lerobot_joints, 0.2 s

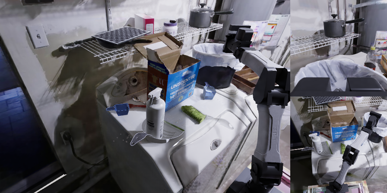R joints -41 123 122 -1 -1 0, 494 -423 304, 77 -64 -2, -64 -77 -1, 2. Camera 17 535 610, 65 -50 -57, -61 -79 1
{"j1.pos": -40.8, "j2.pos": 122.8, "j3.pos": 122.3, "j4.pos": -0.6, "j5.pos": -0.8, "j6.pos": 0.4, "grip.pos": 3}

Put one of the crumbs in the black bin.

{"j1.pos": -41.1, "j2.pos": 126.2, "j3.pos": 129.2, "j4.pos": -5.7, "j5.pos": -0.1, "j6.pos": 0.1, "grip.pos": 0}
